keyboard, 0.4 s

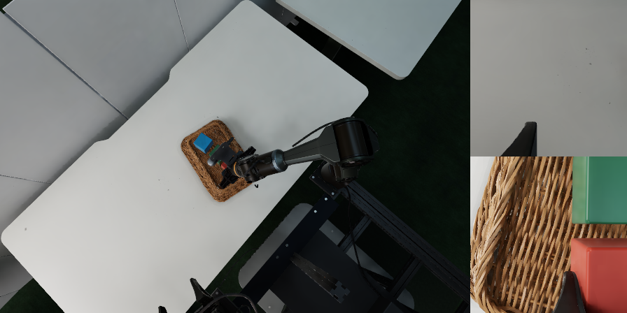R -10 908 165, -25 95 20, 65 1 76, 49. L -142 722 -202, -48 57 67, 77 -9 63, 97. Camera 1018, 0 98 21, 100 0 0

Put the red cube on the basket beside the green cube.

R> f4 z26
